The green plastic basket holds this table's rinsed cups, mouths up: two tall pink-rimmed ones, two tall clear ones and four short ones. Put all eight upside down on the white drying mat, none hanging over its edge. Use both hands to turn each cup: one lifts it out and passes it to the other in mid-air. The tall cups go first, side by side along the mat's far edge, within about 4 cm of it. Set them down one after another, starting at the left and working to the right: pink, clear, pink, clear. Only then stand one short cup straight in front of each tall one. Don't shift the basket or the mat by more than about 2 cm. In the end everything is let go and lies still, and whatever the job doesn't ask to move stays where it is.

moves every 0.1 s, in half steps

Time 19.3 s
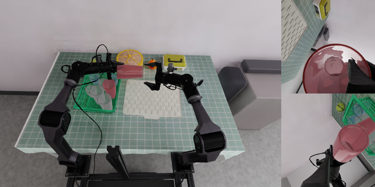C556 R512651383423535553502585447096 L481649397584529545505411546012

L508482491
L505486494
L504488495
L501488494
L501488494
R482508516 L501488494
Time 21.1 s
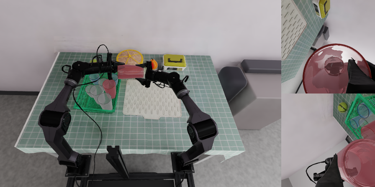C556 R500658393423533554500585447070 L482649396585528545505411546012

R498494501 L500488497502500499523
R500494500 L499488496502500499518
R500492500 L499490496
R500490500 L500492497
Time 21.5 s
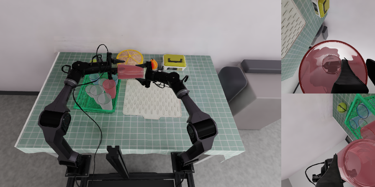C556 R500658393423534554500585447070 L482648396585527545503412547034

R500490500 L500494497
R500490500 L500494497
R507490499 L492494496
R512490499 L484492492
R524492499 L469490489
R537492499 L455490484
R540498502507494492490 L448500482505504509500
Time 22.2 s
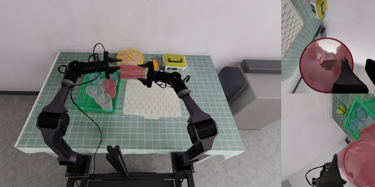C556 R503660394424535554500585447070 L478645396584526547502411546034

R532498503513490487490 L447512480507506515500
R521502504518484478490 L451524480507506522500
R516508511521482471490 L451534480510506530500
R509518518524480466490 L451542480511508537500
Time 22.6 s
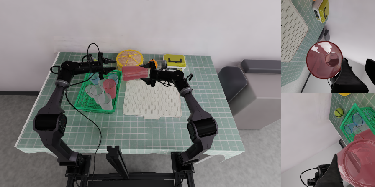C556 R507662396424539552514588454070 L470646394583531547510410542034

R507524522526478462490 L453548481513508540500
R502528526527478459490 L451552482514508545500
R499530528527478459490 L449552484516510546500
R494532528527478459490 L449556484515510549500
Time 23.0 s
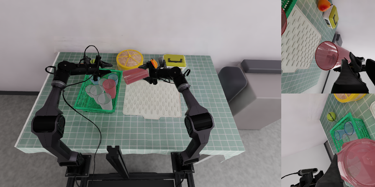C556 R508668401427548548537587468070 L464652392577543547530411534034

R488534527527476459490 L448558482514512550500
R482534526528476458490 L447558483513512553500
R484536528528476458490 L445558484513512553500
R483536531529476460490 L443558486514512555500
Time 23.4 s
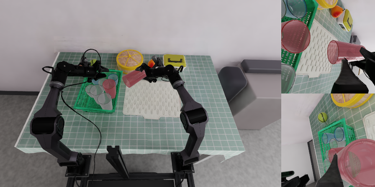C556 R505676406433558546559580486070 L457659390567558547553419524034

R484536532528476461490 L442558487514514555500
R483534533528478461490 L439558489514514555500
R484534535529478460490 L437556493514512555500
R484532535528478458490 L438554495514512555500
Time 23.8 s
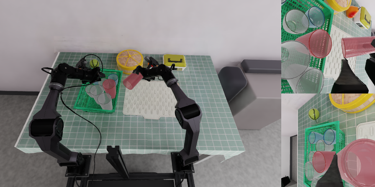C556 R503684411440565546575566504070 L449667388554570547574434514034

R484532538529478460490 L436552496516512556500
R484530538529480460490 L441550495516512553500
R484528535529478460490 L444550496516514553500
R485524537532480460490 L446548496515514552500
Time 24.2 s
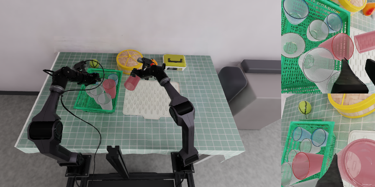C556 R500692416449572547586547522070 L441674387538578550589454504034

R485522537532480460490 L448546498515514552500
R487518535532480460490 L450542498514512547500
R490512536530480464490 L455538497513512543500
R495502529525486473490 L463528498510508533500
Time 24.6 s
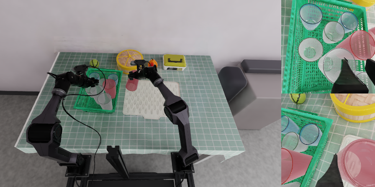C556 R497698420458575550589525537070 L436681387524581553597474496034

R497496525523488477490 L470522500509508528500
R497492522522490480490 L473520501507506525500
R494490522521490481490 L476518501506506524500
R496488521519492485490 L477516500506506521500
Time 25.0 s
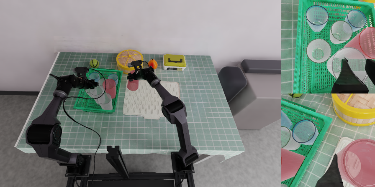C556 R496700423463576553589512544070 L433684387518582555598484492034

R496486518517492487490 L479514499505506519500
R498486517517492487490 L480516500506506518500
R496486518517492487490 L480516500505506519500
R498482517515494491490 L483512501505504516500
